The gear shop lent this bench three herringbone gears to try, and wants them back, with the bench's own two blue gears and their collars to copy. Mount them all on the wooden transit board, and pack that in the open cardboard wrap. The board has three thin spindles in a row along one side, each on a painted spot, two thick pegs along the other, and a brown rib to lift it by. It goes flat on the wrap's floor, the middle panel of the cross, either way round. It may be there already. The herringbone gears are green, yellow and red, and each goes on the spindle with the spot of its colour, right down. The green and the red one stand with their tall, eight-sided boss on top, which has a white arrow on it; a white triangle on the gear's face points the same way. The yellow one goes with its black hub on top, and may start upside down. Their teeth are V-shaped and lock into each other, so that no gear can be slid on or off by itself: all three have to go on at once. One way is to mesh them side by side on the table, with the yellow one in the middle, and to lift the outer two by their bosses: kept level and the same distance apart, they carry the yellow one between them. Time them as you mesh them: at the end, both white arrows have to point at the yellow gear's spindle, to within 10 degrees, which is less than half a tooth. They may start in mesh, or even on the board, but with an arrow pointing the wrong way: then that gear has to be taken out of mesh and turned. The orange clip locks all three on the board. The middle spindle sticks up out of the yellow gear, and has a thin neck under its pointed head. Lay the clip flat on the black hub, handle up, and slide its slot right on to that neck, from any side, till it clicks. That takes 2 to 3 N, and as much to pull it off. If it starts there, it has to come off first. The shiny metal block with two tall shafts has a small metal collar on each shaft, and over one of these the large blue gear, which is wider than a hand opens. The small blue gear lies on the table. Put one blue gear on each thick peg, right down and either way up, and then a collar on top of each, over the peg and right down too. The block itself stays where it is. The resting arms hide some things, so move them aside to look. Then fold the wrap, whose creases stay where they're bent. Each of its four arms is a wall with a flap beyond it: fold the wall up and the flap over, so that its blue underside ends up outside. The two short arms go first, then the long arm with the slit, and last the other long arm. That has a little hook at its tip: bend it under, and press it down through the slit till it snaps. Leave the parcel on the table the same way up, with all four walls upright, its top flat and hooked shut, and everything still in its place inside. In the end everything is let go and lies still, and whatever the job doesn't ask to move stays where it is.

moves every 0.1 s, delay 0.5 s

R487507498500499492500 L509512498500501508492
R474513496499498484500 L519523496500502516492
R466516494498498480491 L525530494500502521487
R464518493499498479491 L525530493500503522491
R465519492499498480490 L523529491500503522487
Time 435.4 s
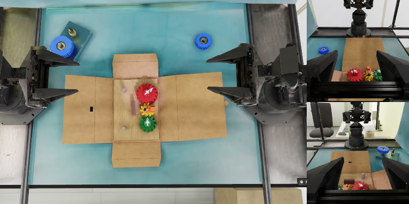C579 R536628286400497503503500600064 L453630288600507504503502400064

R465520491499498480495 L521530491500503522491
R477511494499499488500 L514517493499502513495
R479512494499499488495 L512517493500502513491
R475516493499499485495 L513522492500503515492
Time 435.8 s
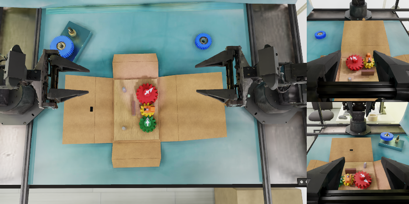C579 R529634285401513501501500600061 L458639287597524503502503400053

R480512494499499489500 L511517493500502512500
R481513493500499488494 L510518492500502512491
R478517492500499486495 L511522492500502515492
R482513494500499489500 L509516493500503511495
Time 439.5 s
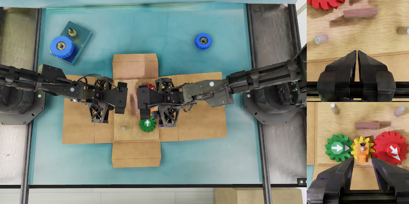C579 R499684273452588498494499600029 L471694279533594499491503400000

R501510501501505500500 L499514500
R501517500501504500500 L499518501
R501520499 L498519501
R501518499 L498514501
R502516500 L498510500
R502515499 L498507500
R502516499 L499507501
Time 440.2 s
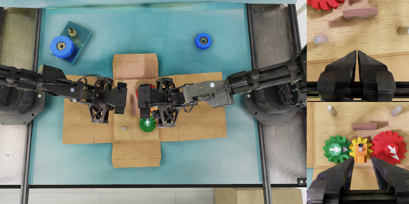C579 R499685274451587500498499600029 L471696279534594499490503400000

R502514499 L498507501
R502510499 L497508500
R502508499 L496508501
R502507499 L494510501
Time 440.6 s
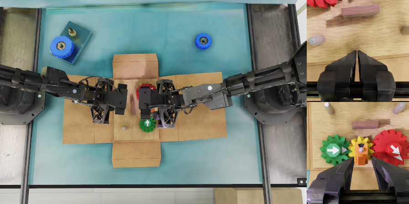C579 R499689274450587501499498600029 L471699279534594499490503401000

R502507499 L494509501
R502506499 L496507501
R502507499 L497506501
R501505499 L498505501
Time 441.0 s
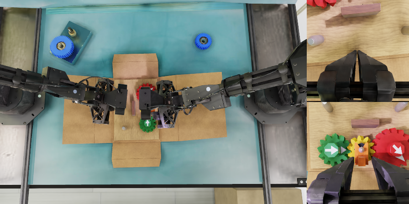C579 R499691274450587501499498600029 L471700279534594499490503401000

R501502499 L498505501
R500502499 L497505500
L498504501
L498505501
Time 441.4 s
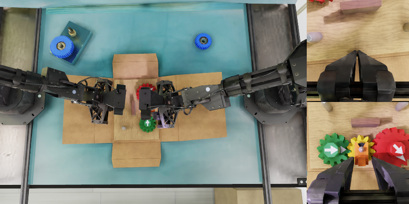C579 R499692274451587501499498600029 L469701279534594499490503401000

L498505500
L498504501
L498505500
R500499501500501500472 L498504500
